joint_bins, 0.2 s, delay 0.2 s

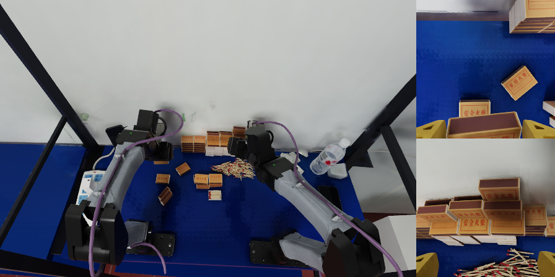R joints 29 68 46 -15 11 24, 329 -86 190, 78 21 -60, 9 -97 -22, 67. L joints -2 71 57 -53 4 -6, 281 208 154, 39 -8 -92, 2 -99 10, 49. Camera -133 26 881, 56 2 -83, 7 -100 3

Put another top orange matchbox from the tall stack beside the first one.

136 137 120 152 148 119 180 141 147 133 122 128 142 126
